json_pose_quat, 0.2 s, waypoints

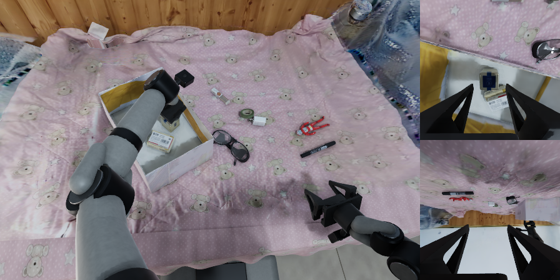R 307 -236 137, 81 23 -55, -27 96 0, 73. L 586 167 99, 21 -14 -97, -71 -70 -5, 63. Camera 116 117 856, 43 -8 -90, -6 -100 6
{"right": {"position": [0.307, -0.236, 0.137], "rotation": [0.471, -0.122, 0.871, 0.066], "gripper": 0.073}, "left": {"position": [0.586, 0.167, 0.099], "rotation": [0.025, 0.913, -0.386, 0.127], "gripper": 0.063}}

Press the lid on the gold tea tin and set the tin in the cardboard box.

{"right": {"gripper": 0.075}, "left": {"position": [0.587, 0.170, 0.154], "rotation": [0.024, 0.913, -0.388, 0.125], "gripper": 0.064}}
